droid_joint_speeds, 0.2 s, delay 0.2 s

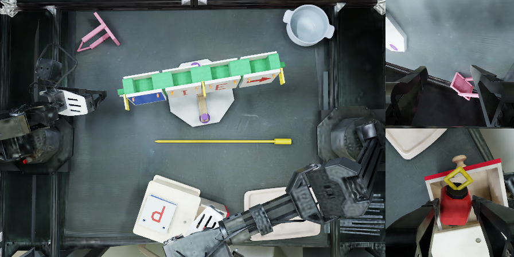R joints 22 40 -41 14 108 -123, -227 -48 145, -10 -38 -92, -86 49 -11, 37. L joints 19 -42 70 37 32 -94, 135 280 102, 46 -41 -78, 16 91 -38, 62. Camera 4 -9 862, 4 1 -100, 0 -100 -1

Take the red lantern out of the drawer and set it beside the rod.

[-0.06, -0.34, 0.56, -0.12, -0.26, 1.07, 1.00, 0.00, 0.00, 0.00, 0.00, 0.00, 0.00, 0.00]
